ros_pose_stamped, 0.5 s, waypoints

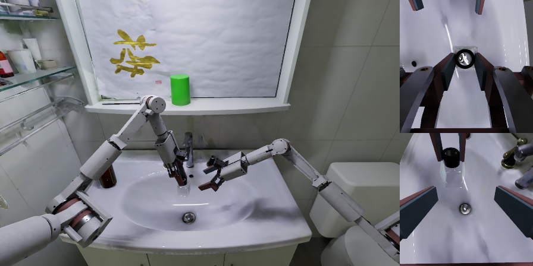R 658 2 115, 19 75 -63, 98 -21 5, 78. L 649 79 129, -5 -29 -96, -98 18 0, 29. Base. Head 0 30. Camera 109 0 643, 87 2 -50, 1 -100 -1
right_pose: {position: {x: 0.6582, y: 0.0019, z: 0.1149}, orientation: {x: -0.695, y: -0.574, z: -0.349, w: 0.254}}
right_gripper: {position: 0.0778}
left_pose: {position: {x: 0.6488, y: 0.0786, z: 0.1289}, orientation: {x: 0.633, y: -0.760, z: 0.096, w: 0.114}}
left_gripper: {position: 0.0289}
base: {forward: 0.0000, left: 0.0000, turn_left: 0.000}
head: {pan: 0.000, tilt: 0.521}

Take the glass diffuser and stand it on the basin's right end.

right_pose: {position: {x: 0.6409, y: 0.0482, z: 0.1077}, orientation: {x: -0.691, y: -0.585, z: -0.323, w: 0.274}}
left_pose: {position: {x: 0.6489, y: 0.0784, z: 0.1291}, orientation: {x: 0.632, y: -0.761, z: 0.095, w: 0.114}}
left_gripper: {position: 0.0161}
base: {forward: 0.0000, left: 0.0000, turn_left: 0.004}
